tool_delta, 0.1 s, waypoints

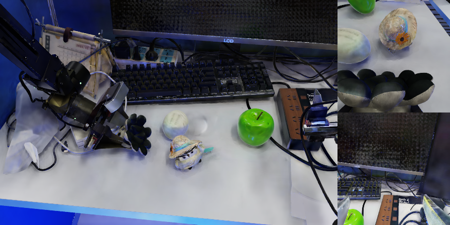R 297 350 447, 2 -9 100, 99 -11 -3, 88. L -83 532 527, 86 47 -19, -20 -3 -98, 49. Camera 565, 0 66 75, 100 0 0

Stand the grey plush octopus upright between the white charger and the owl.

R500500500 L528504487510483471494
